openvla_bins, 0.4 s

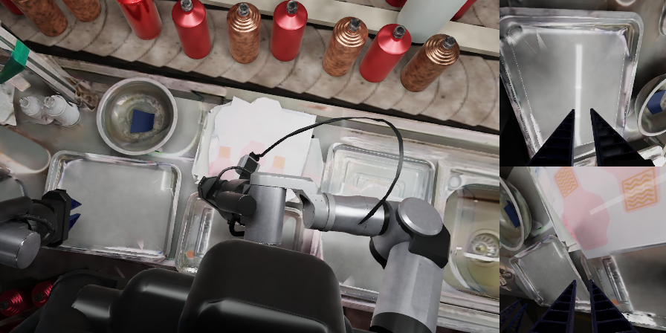R -96 73 973, -41 -5 91, 73 58 36, 19. L -410 103 984, 4 -9 99, 12 -99 -10, 23. Camera 1076, 0 -20 -98

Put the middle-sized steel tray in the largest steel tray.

102 133 143 144 123 96 45 115 164 132 138 120 127 55
